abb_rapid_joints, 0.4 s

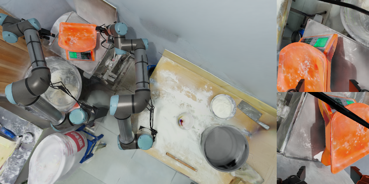R joints 114 -48 58 -123 -57 19, 662 328 247, 8 63 -78, -23 77 60, 88. L joints 131 -58 66 -80 -124 29, 489 680 235, 17 -60 -78, -26 74 -62, 87. Camera 232 -125 1458, 8 3 -100, 35 -94 0
T_ROB_R: MoveAbsJ [113.9,-48.3,58.2,-122.6,-57.3,19.2], vmax, fine, tool0;
T_ROB_R: g_MoveTo 87.6;
T_ROB_L: MoveAbsJ [131.2,-57.5,65.9,-79.5,-124.2,28.9], vmax, fine, tool0;
T_ROB_L: g_MoveTo 87.0;

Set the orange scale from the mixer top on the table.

T_ROB_R: MoveAbsJ [116.4,-45.4,56.1,-123.3,-56.9,21.3], vmax, fine, tool0;
